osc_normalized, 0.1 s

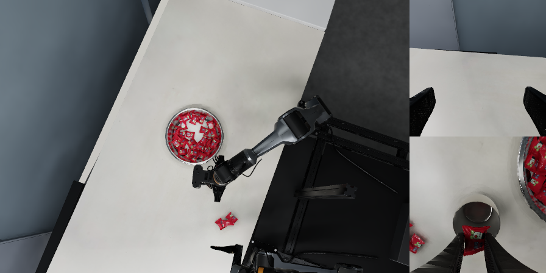R 261 79 118, 6 8 -99, 25 -97 -7, 22. L 190 335 339, 92 12 -37, 13 -99 0, 100. Camera 282 164 1463, 6 -16 -98, -93 -35 0

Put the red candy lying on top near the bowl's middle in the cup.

[0.004, 0.002, -0.054, -0.018, 0.012, 0.000, 0.77, 0.000, 0.000, 0.000, 0.000, 0.000, 0.000, -1.00]
